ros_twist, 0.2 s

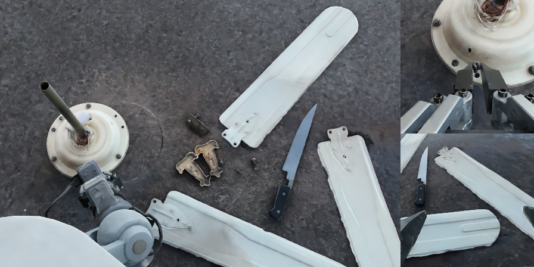R 289 -200 208, 79 15 -60, 16 -99 -3, 101. L 216 372 81, 24 68 -70, 94 -34 -1, 10. Camera 111 -15 1172, 28 21 -94, 60 -80 0

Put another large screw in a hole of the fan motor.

right_twist: {linear: {x: 0.000, y: 0.000, z: 0.000}, angular: {x: 0.00, y: 0.00, z: 0.00}}
right_gripper: {position: 0.101}
left_twist: {linear: {x: -0.001, y: -0.006, z: -0.020}, angular: {x: 0.00, y: 0.00, z: 0.00}}
left_gripper: {position: 0.000}
